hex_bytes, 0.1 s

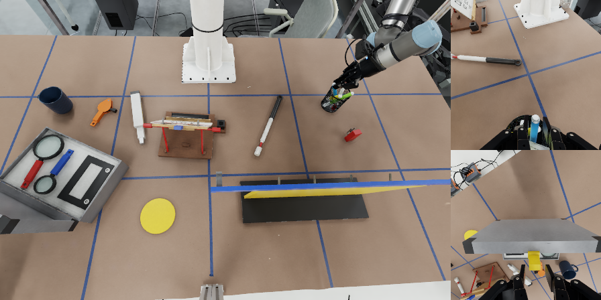R -603 436 106, 13 94 32, -92 0 40, 40. L 513 683 633, -44 89 13, 31 1 95, 30. Camera 804, 4 91 41, 100 -5 0

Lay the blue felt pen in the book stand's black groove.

7E080F7F68018017F189B800800800800800800B0B
